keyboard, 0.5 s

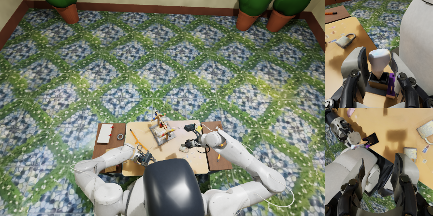R 171 1072 282, -59 81 7, 77 54 34, 42. L -8 1215 165, 90 12 -41, -42 3 -91, 34. Camera 1324, 2 89 46, 100 -2 0

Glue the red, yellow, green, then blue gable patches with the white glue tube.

L> f24 x20
